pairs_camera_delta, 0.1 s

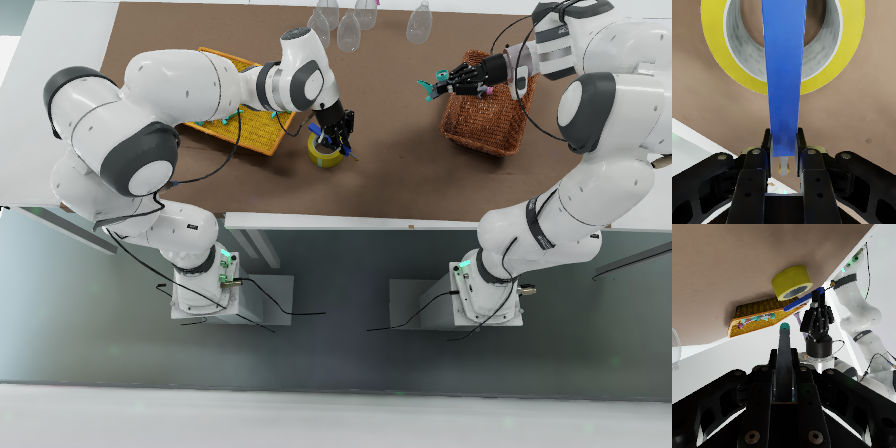R 286 -371 1054, -94 24 25, 1 75 -67, 16. L 24 -213 1091, 32 57 76, 65 -72 26, 20. Camera 1054, 0 -33 -94

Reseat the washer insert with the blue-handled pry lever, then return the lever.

R: position x=+64 y=+11 z=-19 rotation rx=-13.3 ry=+15.4 rz=-1.9 grip=-16 | L: position x=-5 y=+6 z=+21 rotation rx=+1.9 ry=+0.6 rz=+0.3 grip=-20
